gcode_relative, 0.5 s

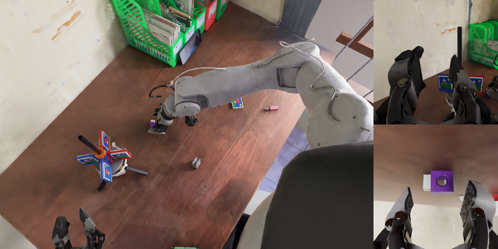R 456 -295 33, 46 18 -87, -36 93 0, 67. L 458 59 350, 61 -74 28, -75 -65 -9, 31. Camera 229 -14 903, 12 -34 -93, -94 -34 0

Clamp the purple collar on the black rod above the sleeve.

T1 G91 G1 X7.5 Y3.2 Z-14.6 A0.0 B0.0 C0.0 S67.3
T2 G91 G1 X0.0 Y0.0 Z0.0 A0.0 B0.0 C0.0 S31.9
